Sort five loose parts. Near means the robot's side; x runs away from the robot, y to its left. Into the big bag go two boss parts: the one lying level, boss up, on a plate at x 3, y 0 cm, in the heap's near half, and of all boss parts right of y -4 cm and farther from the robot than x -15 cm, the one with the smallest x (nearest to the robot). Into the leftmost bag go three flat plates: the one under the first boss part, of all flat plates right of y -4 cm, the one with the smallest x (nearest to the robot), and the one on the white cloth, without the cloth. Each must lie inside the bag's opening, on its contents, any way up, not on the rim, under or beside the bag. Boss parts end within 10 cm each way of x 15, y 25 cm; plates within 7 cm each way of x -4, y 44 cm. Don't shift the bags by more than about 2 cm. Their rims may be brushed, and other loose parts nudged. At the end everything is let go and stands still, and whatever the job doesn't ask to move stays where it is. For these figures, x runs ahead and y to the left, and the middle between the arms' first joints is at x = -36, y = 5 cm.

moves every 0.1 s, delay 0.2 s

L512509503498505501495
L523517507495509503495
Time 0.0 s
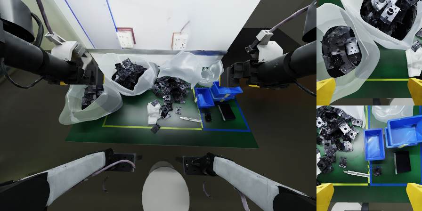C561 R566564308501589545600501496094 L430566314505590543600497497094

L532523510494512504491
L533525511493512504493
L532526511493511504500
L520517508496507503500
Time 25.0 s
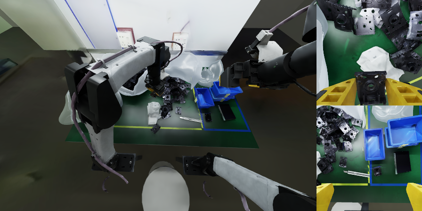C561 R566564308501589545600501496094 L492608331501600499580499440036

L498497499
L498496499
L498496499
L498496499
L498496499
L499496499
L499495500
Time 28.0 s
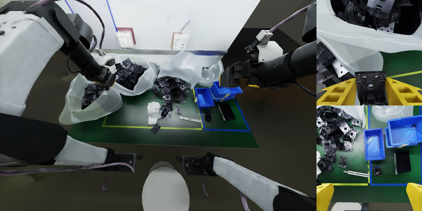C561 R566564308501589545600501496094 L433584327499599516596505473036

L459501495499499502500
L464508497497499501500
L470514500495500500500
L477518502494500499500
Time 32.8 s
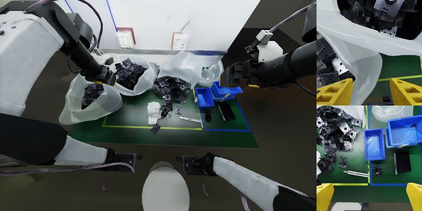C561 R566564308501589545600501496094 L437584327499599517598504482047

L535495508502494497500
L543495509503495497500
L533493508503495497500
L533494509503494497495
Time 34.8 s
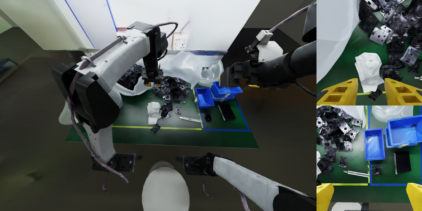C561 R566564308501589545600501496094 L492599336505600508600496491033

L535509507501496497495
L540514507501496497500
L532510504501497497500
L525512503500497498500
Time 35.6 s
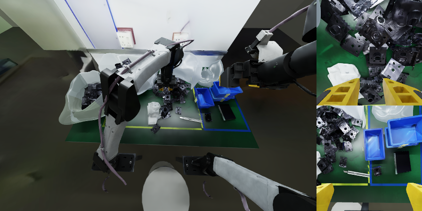C561 R566564308501589545600501496094 L508612339504600504600496496029

L512506502500499499500
L511503501
L510503500500499499500
L509503500
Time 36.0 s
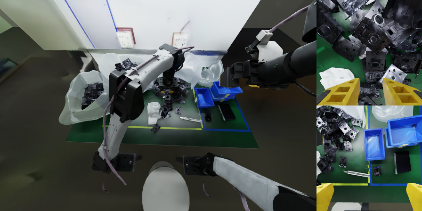C561 R566564308501589545600501496094 L510618339502600502600498497029

L509504500500500499500
L509504500
L509503499500500499500
L509500499
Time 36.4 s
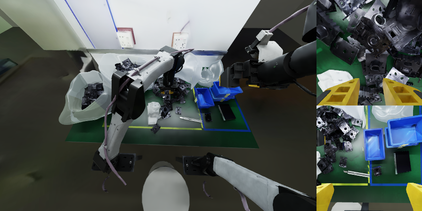C561 R566564308501589545600501496094 L510620339502600501600498497029

L508499498
L508498499
L508496499
L508496499
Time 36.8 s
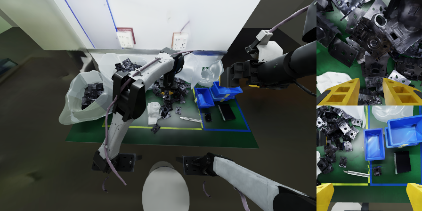C561 R566564308501589545600501496094 L510622340501600500600499497029

L508496499
L509496499
L509496499
L508496499
L509495499
L509495499
L509495499
L509495499
L510502498500500499500
L509510497499500500500
L508516497498499501500
L509519498498499501500
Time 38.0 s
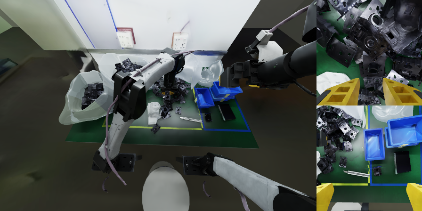C561 R566564308501589545600501496094 L511622339501600500600499496029

L507518498
L506516499
L504511497
L501510495
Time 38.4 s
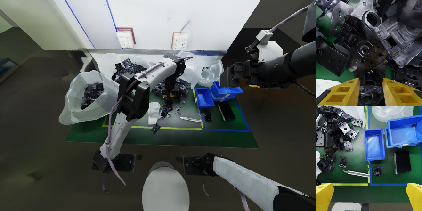C561 R566564308501589545600501496094 L513628339500600498600500497029

L501506495
L502504495
L502503495
L502503495
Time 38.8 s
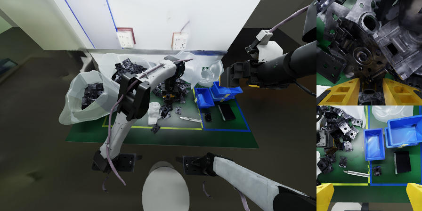C561 R566564308501589545600501496094 L513631340500600499600500497029

L502503495499500500495
L502503495499500500495
L501503495499500501490
L500503495499500501490
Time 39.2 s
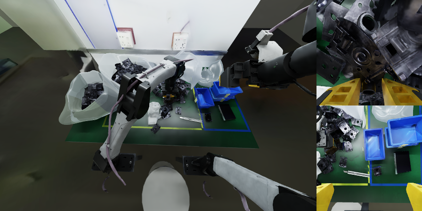C561 R566564308501589545600501496094 L513631340501600499600499497025

L500503495499500501490
L500502495499500501492
L500502495499500500493
L500502495499500500495
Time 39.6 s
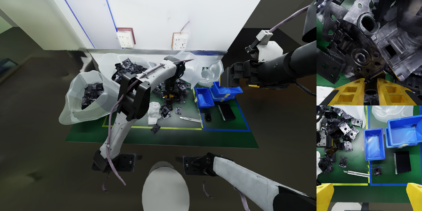C561 R566564308501589545600501496094 L513631340501600499600499497015

L500502495499500501495
L499495495500500499505
L498487495502500498500
L495479493502500498500
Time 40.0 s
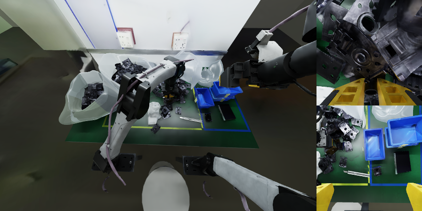C561 R566564308501589545600501496094 L513631340501600499600499497014

L493471491502500497500
L495461493504500496500
L499451496506500495500
L500439498508500493500
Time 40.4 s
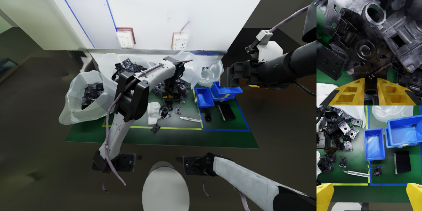C561 R566564308501589545600501496094 L512630338501600499600499497014

L500433500510500492500
L502425502513500490500
L503420503516500488500
L502427502515500488500
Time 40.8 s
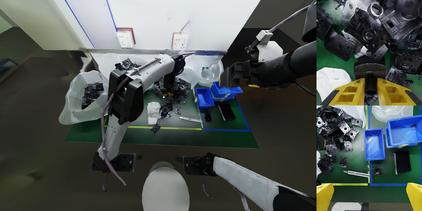C561 R566564308501589545600501496094 L511621336503600501600497497014

L501436501514500489500
L500451499511500491500
L500462499509500493500
L498479497504500497500
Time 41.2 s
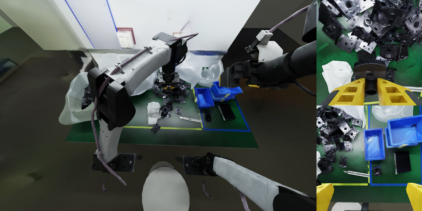C561 R566564308501589545600501496094 L512603337513598514599488496014

L497491496501500499500
L497497496499500500500
L497500495
L497502495498500501500
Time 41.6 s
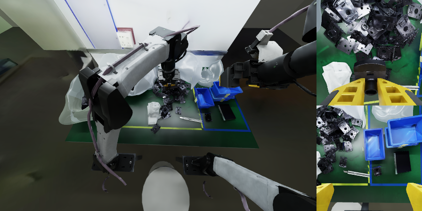C561 R566564308501589545600501496094 L512599338515597517599485495014

L498504495
L498504496498500501500
L498507496497500502500
L498507497497500502500
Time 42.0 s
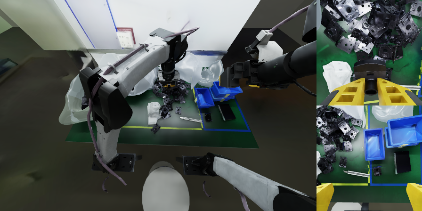C561 R566564308501589545600501496094 L511600337514598516599486495014

L498506497
L499503498
hold
hold
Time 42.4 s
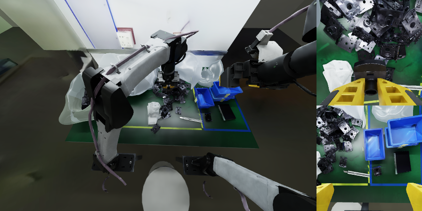C561 R566564308501589545600501496094 L511602337513598514599488496014

hold
hold
hold
hold
hold
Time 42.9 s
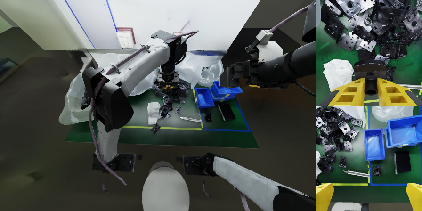C561 R566564308501589545600501496094 L511602336512598513599488496014

hold
L492477506505500498500
L483454511509500496500
L468441519513499496500
L455434525517499496500
L452440522516500498500
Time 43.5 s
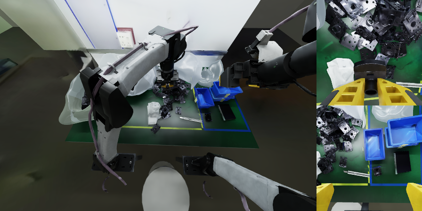C561 R566564308501589545600501496094 L508598337513598515599488496014

L455446517515501499500
L458454515514502501500
L468464510512502502500
L465469510511502503500
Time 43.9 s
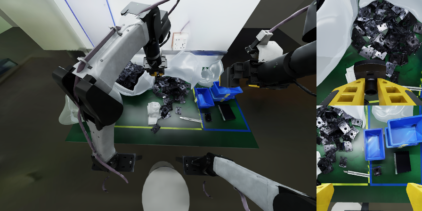C561 R566564308501589545600501496094 L495585345515596525599485497014

L461471512510501503500
L455471514510500504500
L463473511509500503500
L465476510509501504500
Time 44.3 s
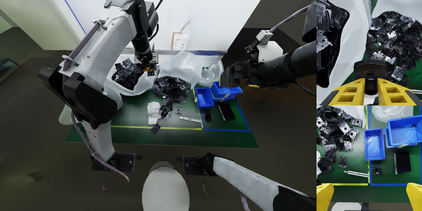C561 R566564308501589545600501496094 L485582350513595529599487497014

L463479511508502504500
L456481514507501504500
L463481512507501504500
L465485512507502504500
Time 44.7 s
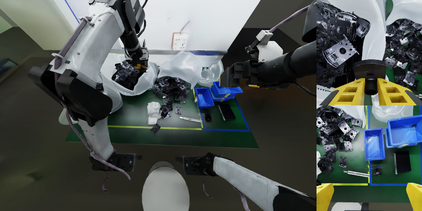C561 R566564308501589545600501496094 L473581355510594531600491497014

L464492512505502504500
L460495515505502504500
L466495513505501504500
L468501514503502504500
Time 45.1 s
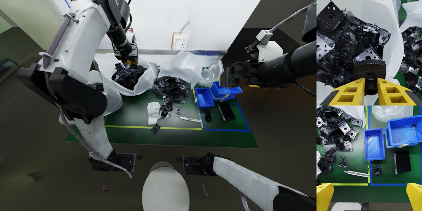C561 R566564308501589545600501496094 L461578359507593535600494497014

L470507515502502504500
L470510516501502503500
L473508513501502503500
L483510509501502502500
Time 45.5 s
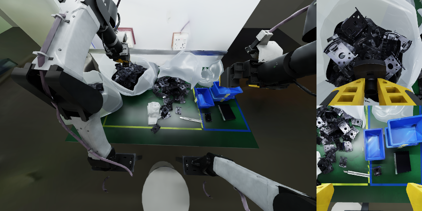C561 R566564308501589545600501496094 L450580363504593537600497498014

L492509507501503501500
L496513502
L495515500497501500500
L495513498
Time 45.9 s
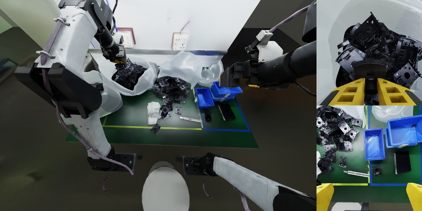C561 R566564308501589545600501496094 L445583367502593538600499497014

L495511499
L496511499
L497509498
L497507498
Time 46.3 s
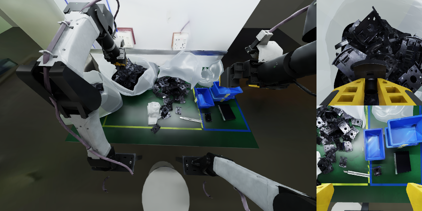C561 R566564308501589545600501496094 L444587367502593535600499497014

L497504497
L498505497
L497506497
L497506497499501500518
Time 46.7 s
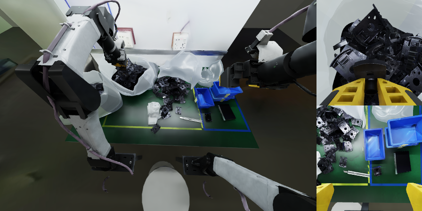C561 R566564308501589545600501496094 L444589367502593536600499497014

L497506497498501500518
L497504497499501500510
L498503497
L498503497
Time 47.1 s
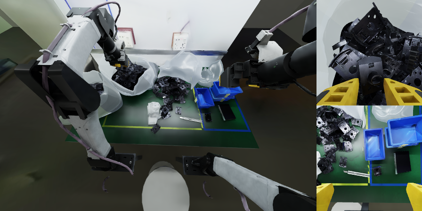C561 R566564308501589545600501496094 L444590367502593536600499496031

L498502498
L498501498
L498501498
L498501498
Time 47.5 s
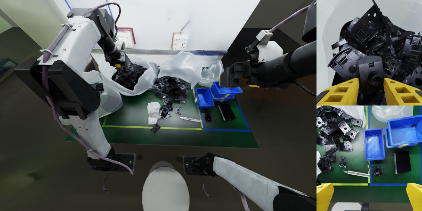C561 R566564308501589545600501496094 L444590367502594535600499496031

L498501498
L498501498
L498499498
L498498499
L498498499
L498498499
L498498499
L498498499
L498498499
L499497498
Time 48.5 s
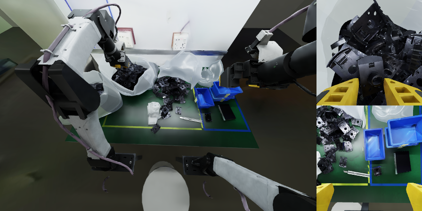C561 R566564308501589545600501496094 L444591367502594534600499496031

L499497498
L499496499
L498495499
L498495499
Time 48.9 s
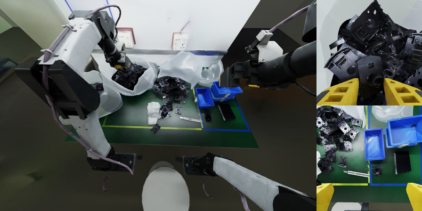C561 R566564308501589545600501496094 L444592367503594534600498496031

L498495499
R504500499500502500500 L499480495503501501500
R507500498500503500500 L499465492505504501500
R510500498500504500500 L499451489507506501500
R509500498500504500500 L500450495510505501500
R514500496500506500500 L512455491510508501507
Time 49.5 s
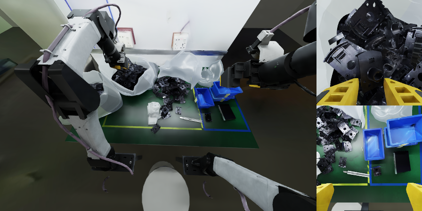C561 R567564308501589545600501495094 L444590365503595532600499494031

R520500494500509500500 L523459484508511501507
R525500493500511500500 L532459479507513502500
R517500495500507500500 L529466483506511501500
R519500493500508500500 L533475485506511501500
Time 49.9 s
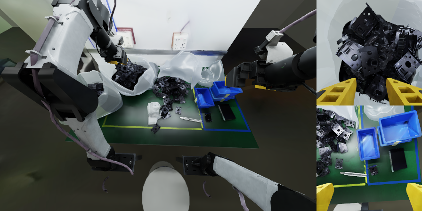C561 R572564306505589545599501487094 L445581362504593536599500487038

R523500491500510500500 L535483485505511501500
R527500488500512500500 L542487482504512501500
R519500491500509500500 L534489485504509501500
R519500490500509500500 L532492485503508502505
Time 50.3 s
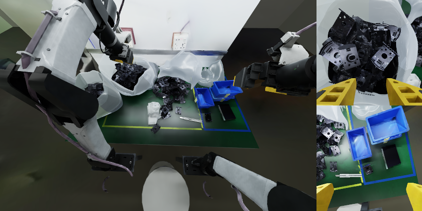C561 R579564304510589544597501476094 L456577358508592537597501475038

R522500488500510500500 L533495484502508502505
R526500485500512500500 L539496483502510502500
R519500488500509500500 L530494486503507502500
R518500487500509500500 L529495485503507502500
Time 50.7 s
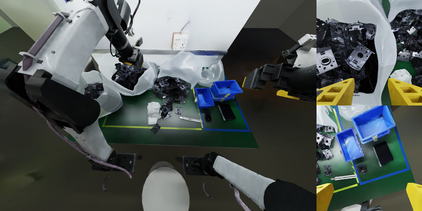C561 R587564300515589543594501465094 L469578353512593536593502464043

R520500485500510500500 L530495484504507503500
R523500482500512500500 L537497481503509503500
R517500486500509500500 L529495484503507502500
R515500486500508500500 L527496485503506502505
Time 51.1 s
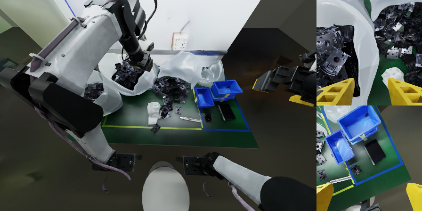C561 R593564296519589541590501456094 L478581350514593534590503456043

R517500484500509500500 L528498484503507502505
R519500481500511500500 L535500480503508503500
R514500485500508500500 L528497483503506502500
R511500487500507500500 L526498483503506502500
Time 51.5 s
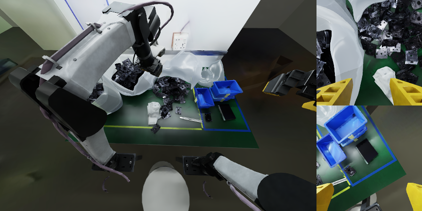C561 R600564291524589538583501444094 L491584344516593532583504445047

R510500487500507500500 L527501483503506502500
R511500486500507500500 L532504480502508503500
R509500488500506500500 L527502483502506502500
R506500491500504500500 L526505484502506502505
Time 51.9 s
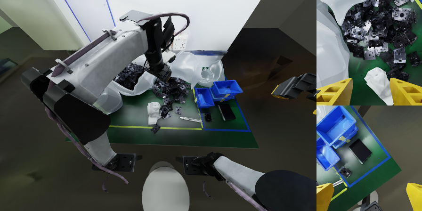C561 R604564286528589536578501437094 L501586339518594530577506437047

R503500494 L527511483502506503505
R503500494500502500500 L532514479501508504500
R502500495 L526512482501506503500
R501500496 L526514484501506503500
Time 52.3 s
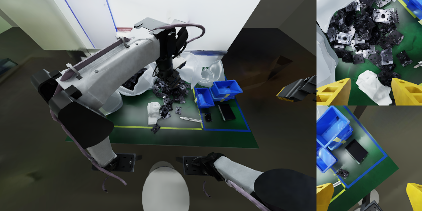C561 R607564284529589535575501434094 L511588333520593530570507429052

R500500498 L528518482500507504500
L533520479500508505500
L526519483500506505500
L526518484501506504505
